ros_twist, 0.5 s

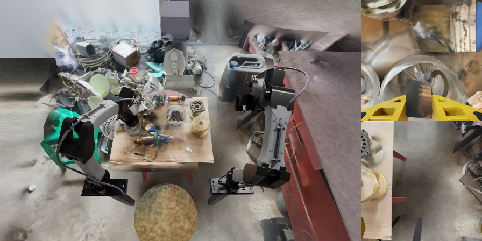R 273 -350 322, 48 1 -88, 1 -100 -1, 94. L 327 194 83, 17 -13 -98, -73 -68 -4, 17. Camera -184 -35 988, 50 -3 -87, -1 -100 2

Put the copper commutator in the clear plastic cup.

right_twist: {linear: {x: 0.000, y: 0.000, z: 0.000}, angular: {x: 0.00, y: 0.00, z: 0.00}}
right_gripper: {position: 0.094}
left_twist: {linear: {x: 0.000, y: 0.000, z: 0.000}, angular: {x: 0.00, y: 0.00, z: 0.00}}
left_gripper: {position: 0.000}
